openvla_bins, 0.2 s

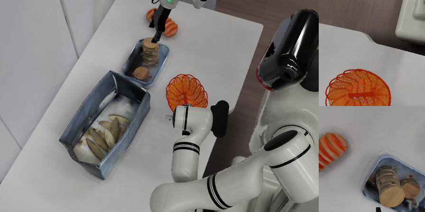R -18 -248 1394, -32 52 79, 11 85 -52, 61. L 88 46 1291, 6 5 100, -10 99 -4, 26. Camera 1227, 0 -52 -86

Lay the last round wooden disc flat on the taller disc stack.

135 126 126 128 128 128 255 126 129 119 128 128 128 110
